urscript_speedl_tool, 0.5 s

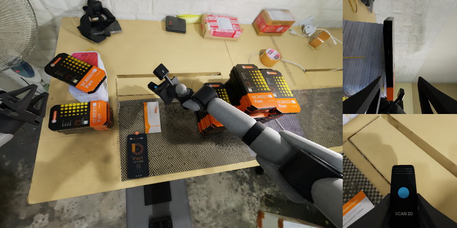R 16 532 315, -59 68 43, 59 0 81, 30. L -347 425 214, 42 -1 91, -1 -100 -1, 44. Camera 583, 13 93 35, 99 -14 0

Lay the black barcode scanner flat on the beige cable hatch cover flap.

speedl(in_tool([0.001, 0.062, 0.096, 0.00, 0.00, 0.01]), a=5) # right
rq_move(189) # right
speedl(in_tool([0.004, 0.013, -0.020, 0.00, 0.00, 0.00]), a=5) # left
rq_move(124) # left
